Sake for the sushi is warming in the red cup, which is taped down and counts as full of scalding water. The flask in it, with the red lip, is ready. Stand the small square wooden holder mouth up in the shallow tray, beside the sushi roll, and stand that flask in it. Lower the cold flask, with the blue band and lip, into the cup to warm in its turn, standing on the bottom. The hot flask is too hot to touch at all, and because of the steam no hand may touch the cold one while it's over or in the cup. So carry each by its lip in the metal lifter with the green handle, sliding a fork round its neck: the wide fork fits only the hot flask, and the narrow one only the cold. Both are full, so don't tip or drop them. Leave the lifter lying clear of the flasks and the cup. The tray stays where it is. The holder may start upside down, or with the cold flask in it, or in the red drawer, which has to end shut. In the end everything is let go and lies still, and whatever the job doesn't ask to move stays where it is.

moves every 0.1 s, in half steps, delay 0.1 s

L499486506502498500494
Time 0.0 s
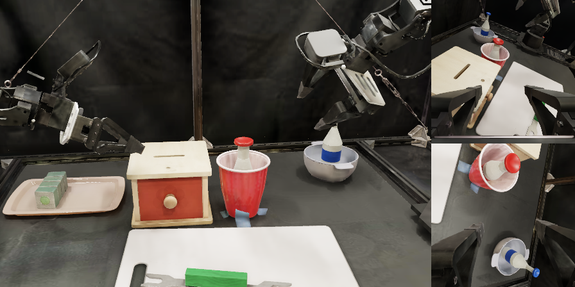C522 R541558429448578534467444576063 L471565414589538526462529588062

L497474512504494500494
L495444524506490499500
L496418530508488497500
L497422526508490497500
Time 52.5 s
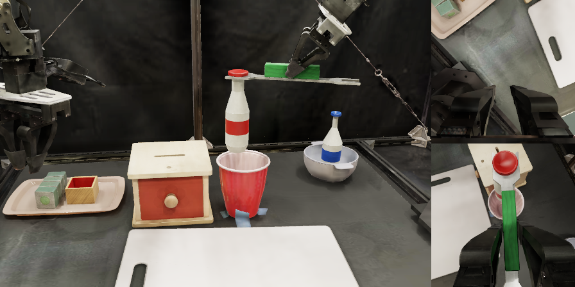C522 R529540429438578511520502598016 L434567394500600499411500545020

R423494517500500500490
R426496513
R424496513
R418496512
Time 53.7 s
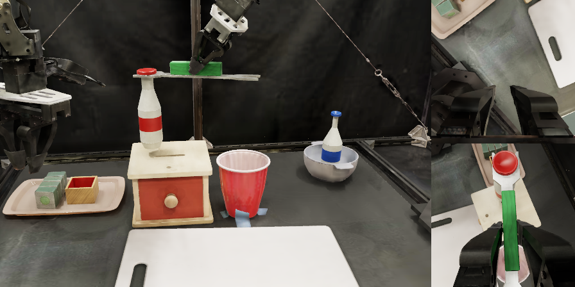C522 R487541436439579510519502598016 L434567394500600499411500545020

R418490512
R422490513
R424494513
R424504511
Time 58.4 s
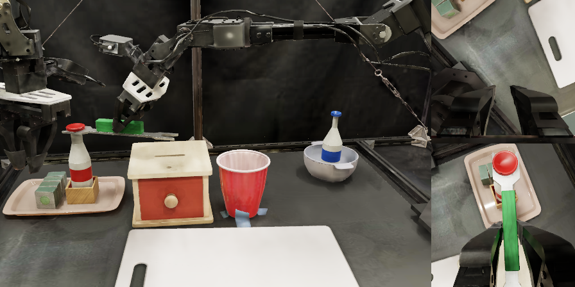C522 R454571441437577510518502598016 L434567394500600499411500545020

R498530498
R504524497
R508520499
R513508496
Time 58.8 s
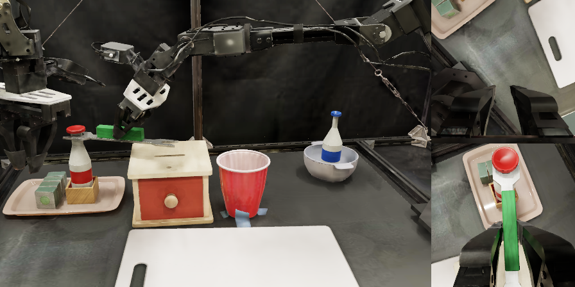C522 R454574441437577510518502598016 L434567394500600499411500545020

R515502494
R519504494
R521504495
R523508493
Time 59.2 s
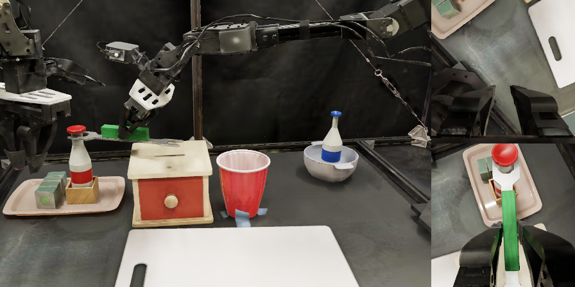C522 R457572440437577510518502598016 L434567394500600499411500545020

R523510493
R525510493
R527510493
R531506492
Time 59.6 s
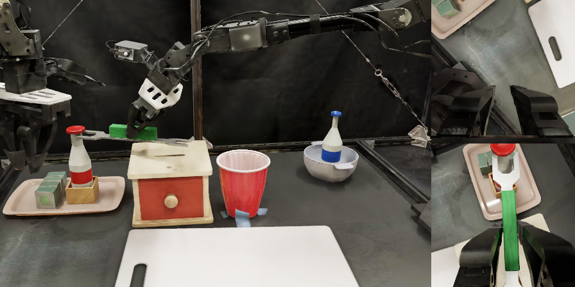C522 R462572440437577510518502598016 L434567394500600499411500545020

R535504492
R540496489
R542486489
R554476488
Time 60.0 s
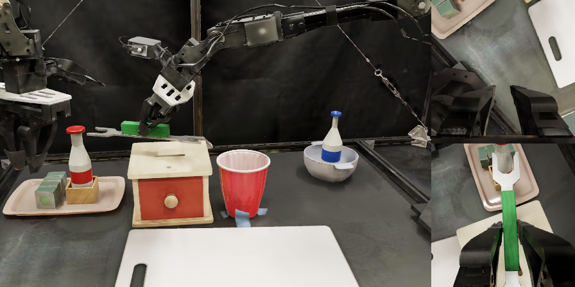C522 R469568438436577510518502598016 L434567394500600499411500545020

R562466485
R572476491
R577486497
R570500503
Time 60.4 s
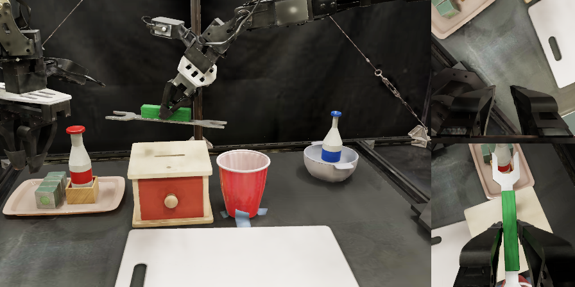C522 R480560436436576509517502598016 L434567394500600499411500545020

R570510517499502494490
R573518525499504494490
R579522530499506496490
R556526523499504496490
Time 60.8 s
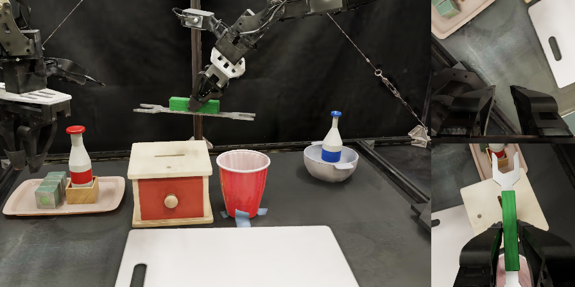C522 R494558439436576511519502598016 L434567394500600499411500545020

R556528521499502494490
R564530522499502494490
R577530528499504494490
R555528525497504494490
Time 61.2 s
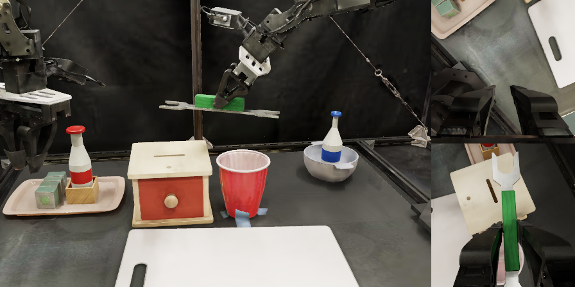C522 R504558442435575512520501598016 L434567394500600499411500545020

R556530521497504494490
R566534522497504492490
R577532528497504494490
R558532523497504494490
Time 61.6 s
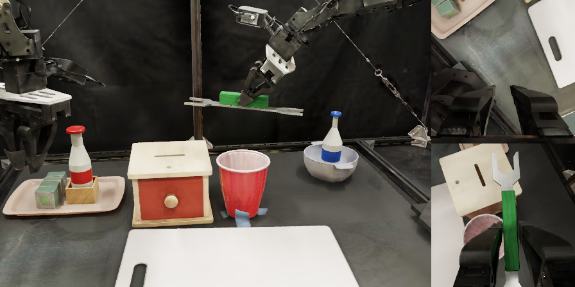C522 R515558446435575513521501598016 L434567394500600499411500545020

R558532521495504491490
R564536522495504491490
R575534527495504491490
R558536521493504491490
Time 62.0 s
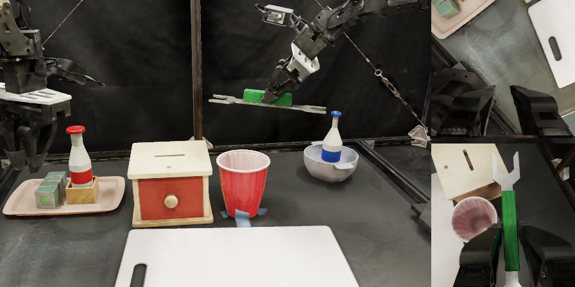C522 R527558450435575515522500597016 L434567394500600499411500545020

R558534519493504491490
R564536518493504491490
R575536525493504493490
R552538519491504491490
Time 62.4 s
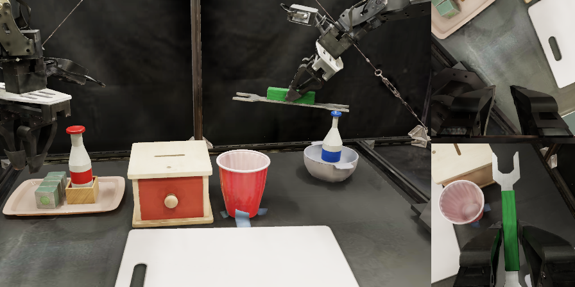C522 R538558453435574517524499597016 L434567394500600499411500545020

R552534519489504493490
R559536515491502493490
R575536525491504493490
R556534521489504493490
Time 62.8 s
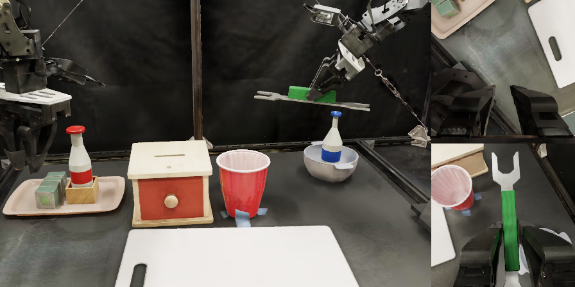C522 R551558458436574519526498597016 L434567394500600499411500545020

R550534516487504492490
R547532512487502494490
R547532514489502495490
R540532515489504495490
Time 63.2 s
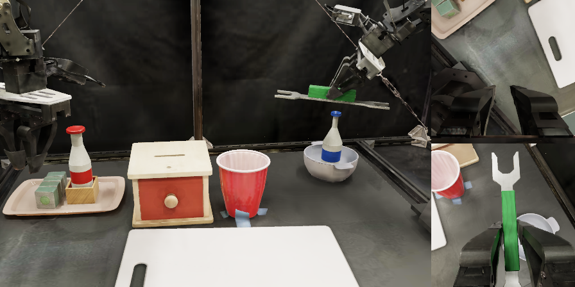C522 R559558460437575520527497596016 L434567394500600499411500545020

R531532510487502494490
R523530507487502494490
R517530506486502496490
R515530506486500496490
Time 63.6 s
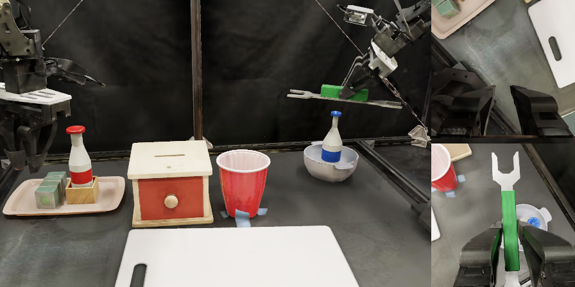C522 R564559462437575521528497596016 L434567394500600499411500545020

R513530506486500496490
R513530506486500496490
R514530504486500496490
R512528503486500496490
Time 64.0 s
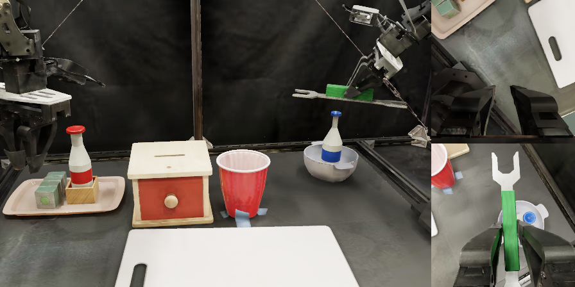C522 R566559463437575521528497596016 L434567394500600499411500545020

R504528502486500496490
R500528502486500498490
R498528502486500498490
R498528500486500498490
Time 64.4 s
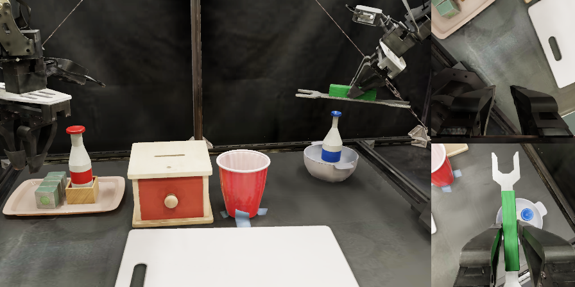C522 R567559463437575521528497596016 L434567394500600499411500545020

R498530500486500496490
R498528500486500496490
R498524500488500497490
R498514500494500499490
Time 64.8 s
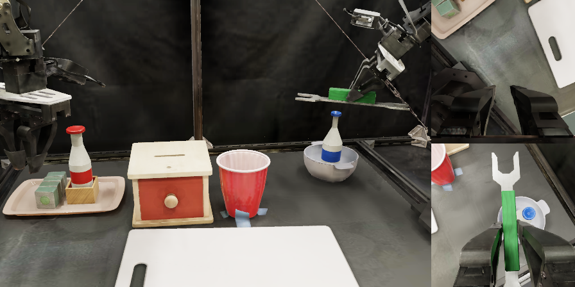C522 R567562463438577517528501596016 L434567394500600499411500545020

R498506500
hold
hold
hold
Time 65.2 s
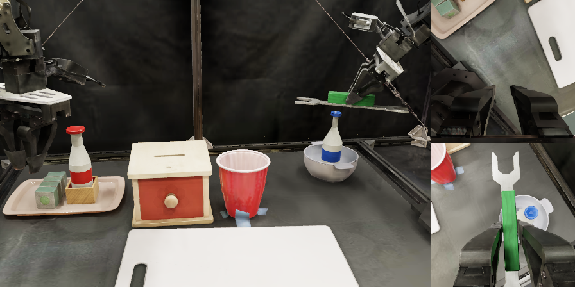C522 R567562463438577517528502596016 L434567394500600499411500545020

hold
R487500508
R474500517
R450498528
R433490538
R426488541
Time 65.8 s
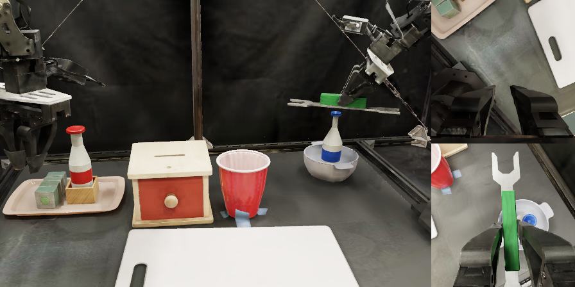C522 R561564467439578516529503596016 L434567394500600499411500545020

R424486543
R424484547
R421482549
R446484532
